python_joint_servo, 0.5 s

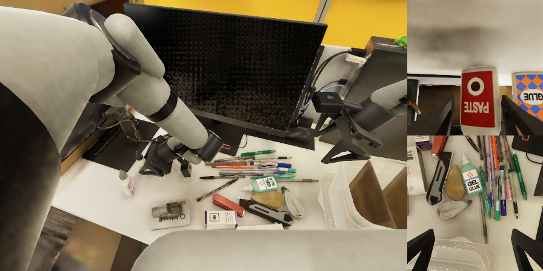R joints -68 95 -72 -131 29 20 -55, 363 -212 192, 5 43 -90, 99 -12 0, 78. L joints -83 5 -124 -82 25 74 -47, 422 235 37, 4 76 -65, -100 6 1, 51. Torso joints 560. Base. Camera 61 60 538, 69 0 -72, 0 -100 0
right.servo_j([-1.194, 1.655, -1.250, -2.294, 0.512, 0.343, -0.961])
right.gripper.move(0.078)
left.servo_j([-1.447, 0.084, -2.159, -1.433, 0.434, 1.296, -0.815])
left.gripper.move(0.051)
torso.move(0.560)
base.move(0.000, 0.000, 0.000)

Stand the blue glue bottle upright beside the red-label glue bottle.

left.servo_j([-1.626, 0.124, -1.988, -1.627, 0.512, 1.308, -0.838])
base.move(0.000, 0.000, -0.001)
